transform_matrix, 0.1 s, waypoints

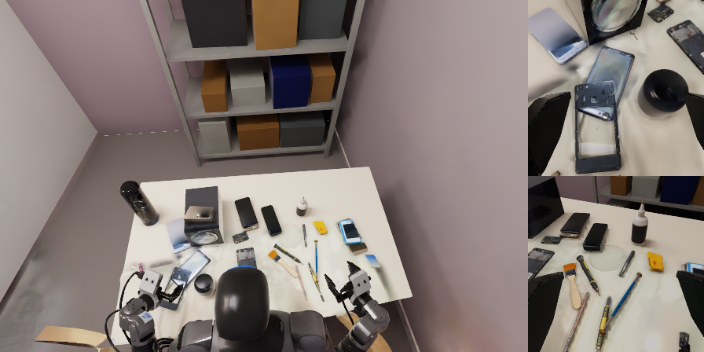R 169 -268 201, 88 40 -27, 41 -91 -3, 82. L 183 265 168, 69 -37 -62, -43 -90 7, 82. Camera -107 -44 1135, 57 -1 -82, -6 -100 -3
right matrix: 0.255 0.406 0.877 0.169 0.079 -0.913 0.400 -0.268 0.964 -0.032 -0.265 0.201; gripper: 0.082
left matrix: 0.588 -0.426 0.688 0.183 -0.216 -0.902 -0.374 0.265 0.780 0.071 -0.622 0.168; gripper: 0.082

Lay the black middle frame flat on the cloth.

left matrix: 0.637 -0.434 0.638 0.197 -0.226 -0.895 -0.384 0.262 0.737 0.100 -0.668 0.149
